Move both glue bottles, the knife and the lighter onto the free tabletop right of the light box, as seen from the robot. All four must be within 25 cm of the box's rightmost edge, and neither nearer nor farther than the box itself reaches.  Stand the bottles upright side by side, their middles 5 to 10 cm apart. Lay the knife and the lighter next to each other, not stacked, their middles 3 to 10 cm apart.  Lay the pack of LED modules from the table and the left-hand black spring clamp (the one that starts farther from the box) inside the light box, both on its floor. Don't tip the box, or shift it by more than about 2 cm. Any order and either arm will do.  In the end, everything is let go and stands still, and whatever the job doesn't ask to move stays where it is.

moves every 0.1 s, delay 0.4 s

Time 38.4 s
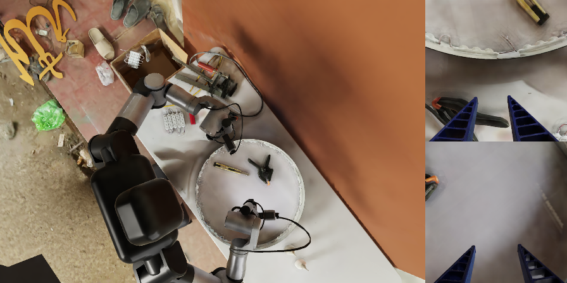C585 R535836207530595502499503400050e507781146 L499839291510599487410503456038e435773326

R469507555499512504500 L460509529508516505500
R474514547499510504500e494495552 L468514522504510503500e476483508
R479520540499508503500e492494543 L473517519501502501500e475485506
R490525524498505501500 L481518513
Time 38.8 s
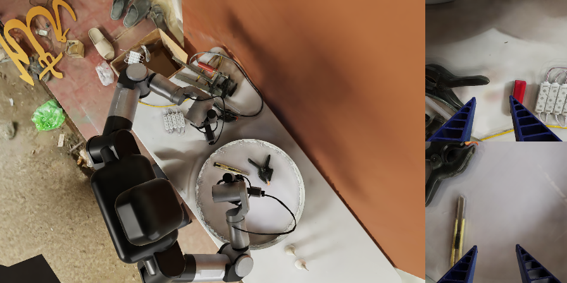C585 R520836232524597498482502402045e514779170 L480840307502600496403501475042e421767333

R496527514 L487519507
R502521504 L494514503
R500514500e505491501 L497510501
R501506499e507488500 L500504500
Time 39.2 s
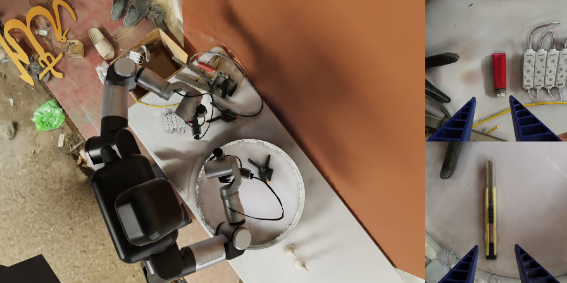C585 R510843249519598495471500404044e512778188 L469846315499600500401499484042e412762336

R505501498 L500502499e502497501
R502500499
R502500499
R501500499
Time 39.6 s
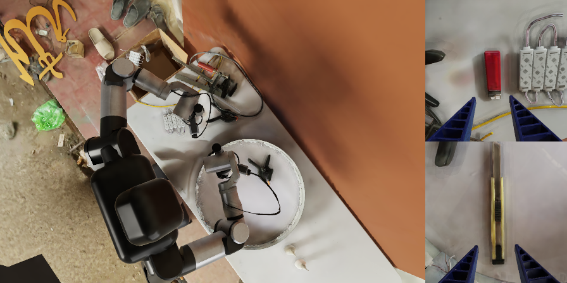C585 R510850251519598494471499404044e511777191 L468851315499600500401499483042e410763335

hold
hold
hold
hold
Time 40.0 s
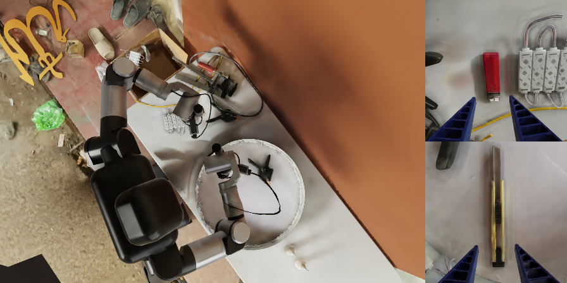C585 R511850250519598493471499404044e511777191 L468851315499600500401499484042e411763335

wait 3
R502505499 L500504498
R503509498 L500508496
R505518496 L499518493500500501493
R506526495e501502496 L499526492500499501493
R506527495e500502497 L497527494500499501495
R506522496 L497524498
R504515499 L497517499
R500510499 L498511499e503498501
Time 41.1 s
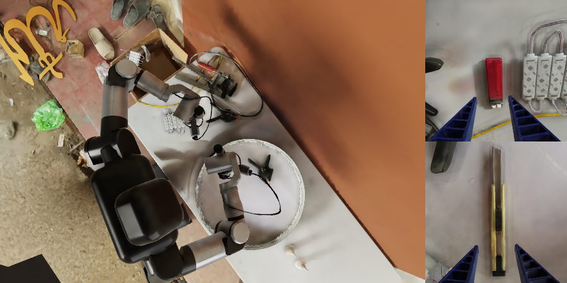C585 R512856250519598494471500404044e511778190 L469857313499600500401499483036e412766334

R500505500500499500460 L499505500500500500465e503495502
R499503500500499500460 L499501502500500500465
R499501501500500500471 L499500501500500500478
R499501500500500500482 L499501500500501500478
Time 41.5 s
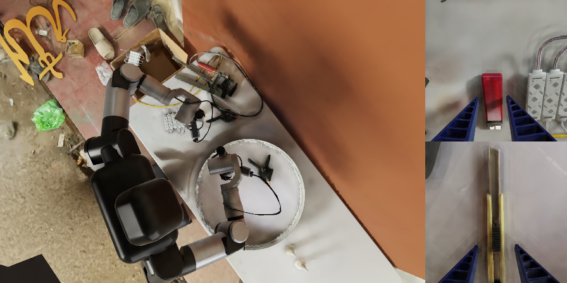C585 R514863249519598493470499405044e510779190 L468864312499600500402499483035e413770333

R499501500500500500482 L500501500500501500478
R499501501500500500482
hold
hold
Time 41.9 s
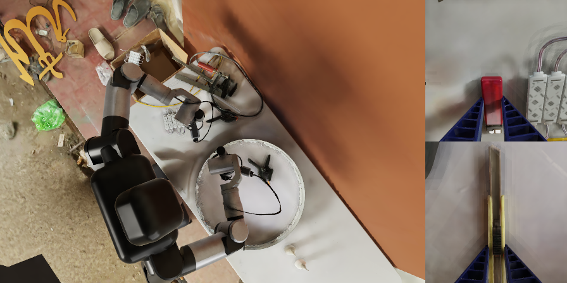C585 R514863248519598493471499404019e510779190 L468864312499600500401499483023e413769333

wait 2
R499494500 L499496500
R499488500 L499492500
R501471496 L501482499
R503459491 L503474498
R509453476 L508465494
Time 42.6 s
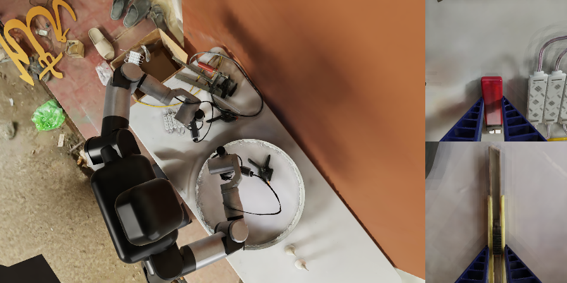C585 R514863248519598493471499404019e511778189 L468864312499600500401499483023e413769334

R513454460501501500490 L511458490
R517467447501503499490e519472446 L519457481500497499490
R517480441501504500490e513472439 L524460474501493499490
R518490435500503500490 L530469465500488499490
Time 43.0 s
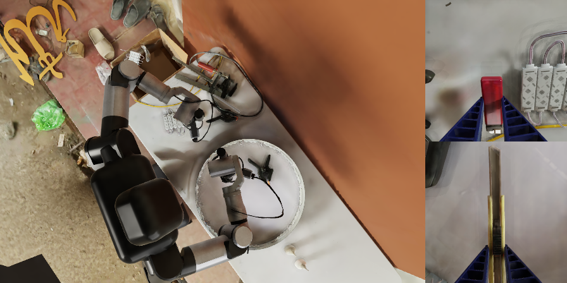C585 R515848243519598493471499404019e515772182 L468855311498600500401498483023e415765335

R519496435500503500490 L533476462500484499490
R517500434500503500490 L535486460500484499490
R518501434500504500490 L535492460500485500490e551500478
R517501434500504500490 L534497460500485500490e549495475
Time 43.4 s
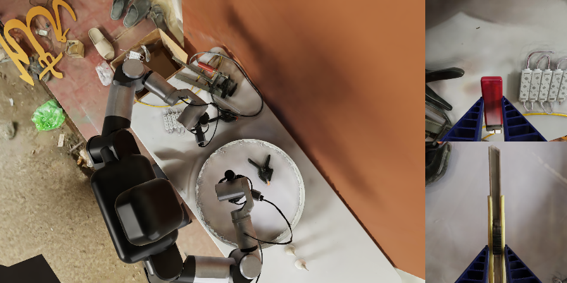C585 R524838218519598492465500406019e520762159 L477839301498600500404498471023e425764333

R519500433500504500490 L535498460501486500490
R519500433500504501490 L534500459501486500490
R519500433500505500490 L535499460501486500490
R520500432499505500490 L534504460500485500490e537492463
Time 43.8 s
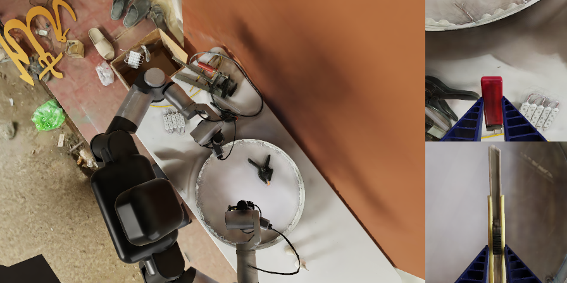C585 R532838190519598491460500408019e513753134 L491836284498600499414498449023e444767323

R520501431499504500490e473475477 L533508461500483500490e534490461
R521502431499505499490 L530518467501485500490
R520504431499505500490 L526528470501487500490
R518517437499505500490 L517535480501492501490
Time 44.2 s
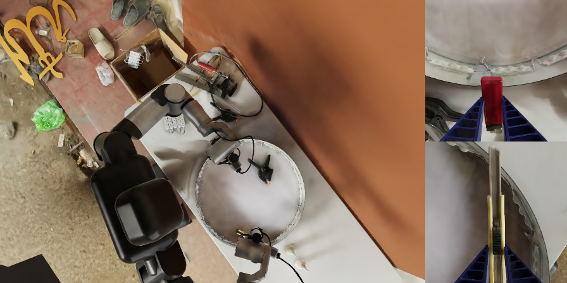C585 R539838163518598491456500410019e502741118 L504836266498600499427498432023e460768309

R517530440499506500490 L511537487
R509542459500503501490 L505536495
R506546473 L501533497
R501541488 L500526500
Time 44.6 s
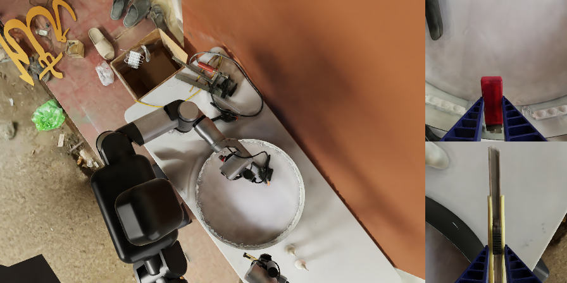C585 R548841136518598489451500413019e495735113 L515847253499600499440499420023e469770295

R500534493 L499521500
R500522498 L499513501
R499514498 L498509500
R500506498 L499504499
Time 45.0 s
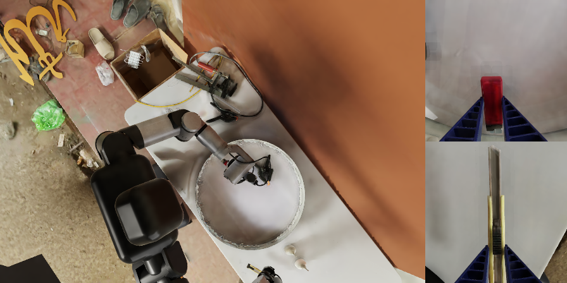C585 R551858124517598489449499414019e496743113 L517860252498600500440499420023e469774288

R499504500 L499502499
hold
hold
hold
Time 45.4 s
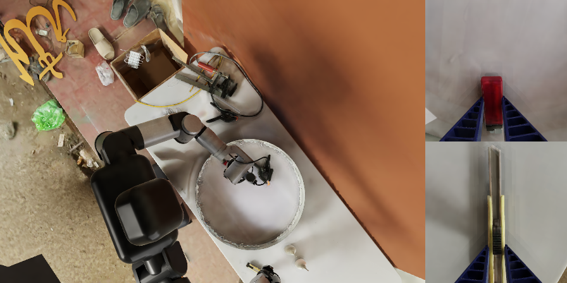C585 R551864124517598489449499414019e497749114 L517863252498600500440499420023e469776286

hold
R499500500500500500522 L500500500500500500522
R499500500500500500522 L500500500500500500522
R499494500500500500518 L500496500500500500518
R500487500 L500493500
R499472504 L499483501
R498461509 L498475502
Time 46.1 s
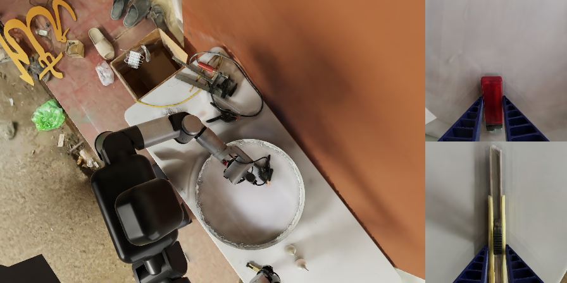C585 R551864124517598489449499414037e497748113 L517864252498600500440499420042e469776287

R495454526 L494467506
R490453540 L489462509
R486464556501500500500 L481463517500496499505
R483476562 L473467523500491500505
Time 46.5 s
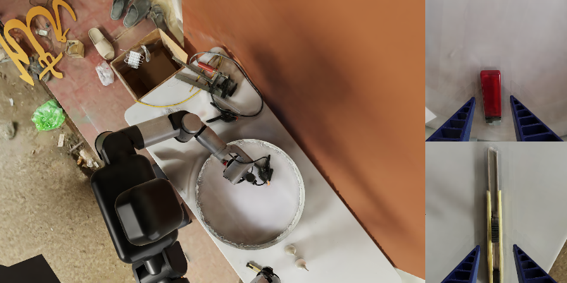C585 R550854125517598489449499414040e496742113 L516858252498600500441499420044e469774290

R480488568501499501500 L466477529500487501511
R481494568502499501500 L463484530500485501509e475485542
R481497568502500501500 L460491532500485501512e471484541
R482497567e524541526 L462495534501487500508
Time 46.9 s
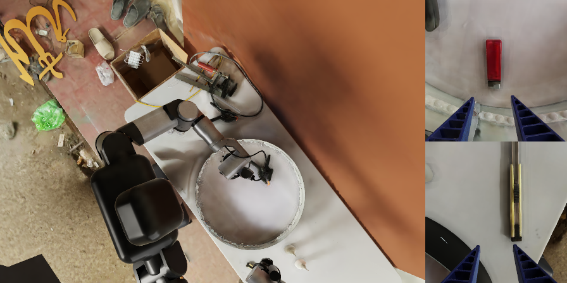C585 R544840144516598488446499416040e497737114 L508844260498600500447499415048e465769302

R482498567501500500500e525543533 L460498532500487501510
R481498567 L460499531500487501507
R481498566501500501500 L460499532500487501510
R481498566 L460499532500487501507
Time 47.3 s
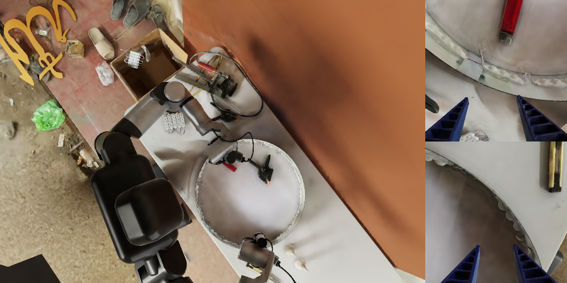C585 R537839168514598489445499416040e504746120 L495840272497600500465499406062e455765316

R482498565501500500500 L460500532500487500510
R482499564501501500500 L460501532500486501507
R482499563 L460502531500485501512
R482499564500501501500e507499564 L462504531500484501509
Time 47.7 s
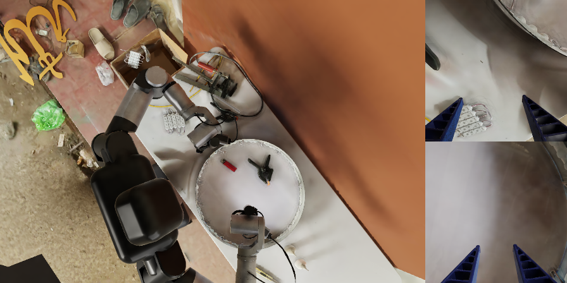C585 R528839199513599490444499417040e515762141 L477839288495600500487499401076e436760330

R483502562e502493562 L465508527500486501510
R485504560500501500500 L469510524501487501506
R486510552 L475513518501493501500
R490513545501502500500 L480515514
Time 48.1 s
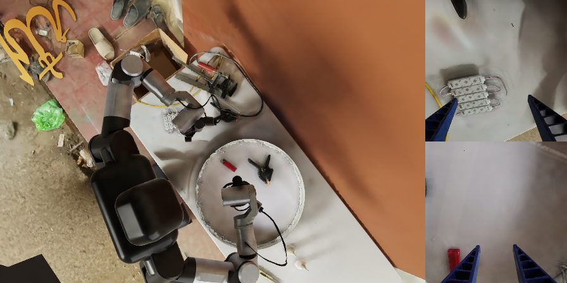C585 R521839223512599491443499418040e519769163 L463840300495600499506499400088e419754336

R495518529 L486516509
R498521519e492500521 L490515507
R501517507e497497511 L495511502
R502511502 L497507500
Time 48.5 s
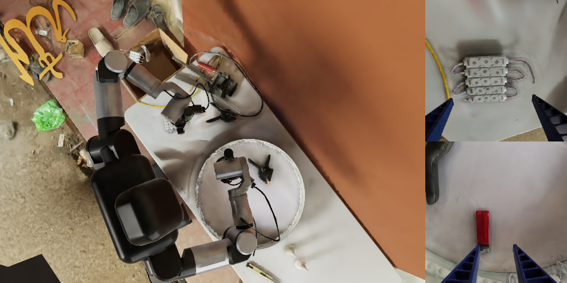C585 R514842247511599492442500418040e517768186 L452845309495600499519500402096e407748338

R501505500 L499503500
hold
hold
hold
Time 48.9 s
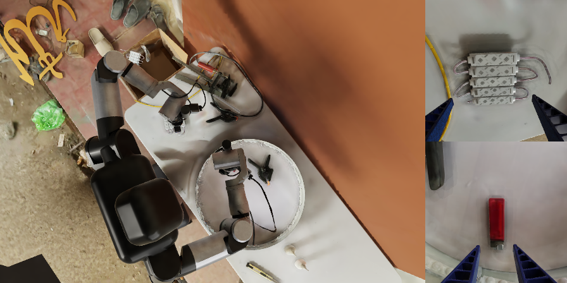C585 R513849254511599492441500419040e514769194 L449850311494600499519500402096e405748338

R500505499 L500505500
R501509499 L499509500
R501518497 L498519500
R501525496 L498526500
R501526496 L496526499
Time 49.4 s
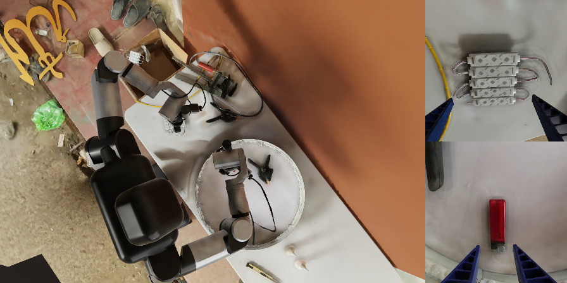C585 R513850254511599492441500419040e513770194 L449851311494600499520501402096e405750337

R502523497 L497522500
R502515498 L498515500
R501509498 L499509500
R501504500500500500460 L500504500500500500460
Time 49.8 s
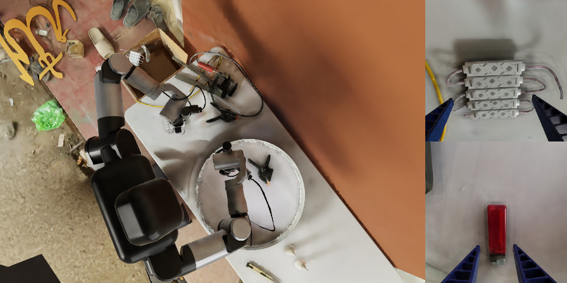C585 R513858253511599492441500419040e512773194 L448859311494600499519500402096e406754337

R500502499500500500460 L499501500500500500460
R500500500500500500474 L500500500500500500460
R500500500500500500478 L500500500499500500460
R500500500500500500478 L499499500500500500460
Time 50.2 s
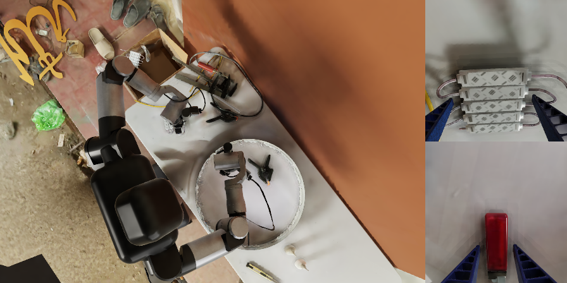C585 R514863253511599492441500419026e511775194 L448864311494600499520500402083e406758337

R500500500500500500478 L500500500500500500460
hold
hold
hold
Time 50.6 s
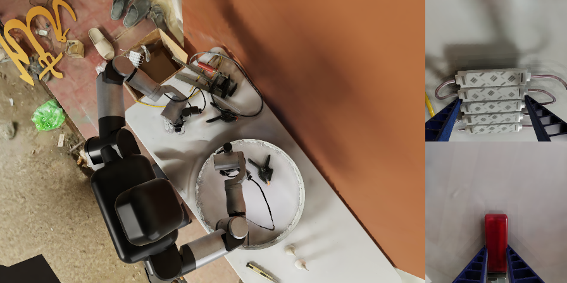C585 R514863253511599492441500419023e511775194 L448864311494600499519500402079e406758337

hold
R500494499 L500494500
R500487499 L500490500
R503470496 L503477500
